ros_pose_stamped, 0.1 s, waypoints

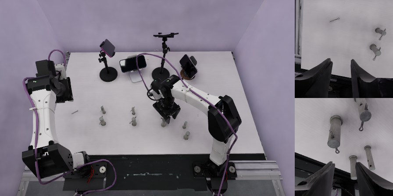R 227 -101 93, -1 -1 -100, 61 -79 0, 34. L 266 372 222, 49 10 -87, 21 -98 0, 30. Camera -183 13 960, 52 0 -85, 0 -100 0
right_pose: {position: {x: 0.2275, y: -0.1012, z: 0.0933}, orientation: {x: 0.946, y: 0.325, z: -0.004, w: 0.001}}
right_gripper: {position: 0.0343}
left_pose: {position: {x: 0.2661, y: 0.3715, z: 0.2219}, orientation: {x: -0.961, y: -0.100, z: -0.256, w: 0.028}}
left_gripper: {position: 0.0303}

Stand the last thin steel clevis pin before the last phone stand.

right_pose: {position: {x: 0.2249, y: -0.1454, z: 0.1031}, orientation: {x: 0.944, y: 0.329, z: -0.005, w: 0.007}}
right_gripper: {position: 0.0350}
left_pose: {position: {x: 0.2661, y: 0.3713, z: 0.2217}, orientation: {x: -0.961, y: -0.103, z: -0.256, w: 0.031}}
